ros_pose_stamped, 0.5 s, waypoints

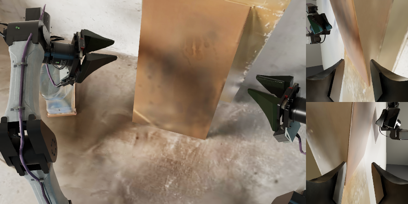R 426 -157 315, 25 89 -38, -93 33 16, 45. L 428 219 307, 36 -83 -42, 90 43 -8, 46. Camera 3 -18 1029, 40 12 -91, 28 -96 0
right_pose: {position: {x: 0.4265, y: -0.1570, z: 0.3148}, orientation: {x: -0.442, y: 0.704, z: 0.375, w: 0.412}}
right_gripper: {position: 0.0453}
left_pose: {position: {x: 0.4276, y: 0.2190, z: 0.3071}, orientation: {x: 0.430, y: 0.726, z: -0.314, w: 0.435}}
left_gripper: {position: 0.0456}

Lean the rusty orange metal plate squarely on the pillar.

right_pose: {position: {x: 0.4247, y: -0.1560, z: 0.3186}, orientation: {x: -0.439, y: 0.697, z: 0.386, w: 0.416}}
right_gripper: {position: 0.0463}
left_pose: {position: {x: 0.4279, y: 0.2190, z: 0.3072}, orientation: {x: 0.430, y: 0.726, z: -0.314, w: 0.435}}
left_gripper: {position: 0.0459}
